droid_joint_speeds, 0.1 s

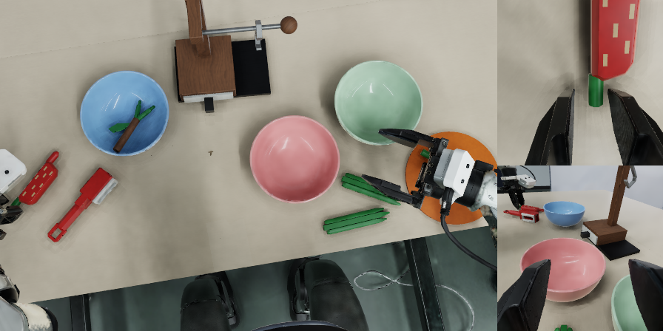R joints -11 -75 28 4 69 -30 53, 266 -162 125, 47 88 -10, 88 -47 6, 59. L joints -57 71 -47 60 -11 13 -76, 277 377 13, 12 -13 -98, -69 -73 1, 24. Camera 146 27 816, 19 -2 -98, -12 -99 0

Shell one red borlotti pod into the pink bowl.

[0.00, 0.00, 0.00, 0.00, 0.00, 0.00, 0.00, 0.26, -0.04, -0.02, -0.02, 0.00, 0.05, 0.04, -0.01, 1.00]
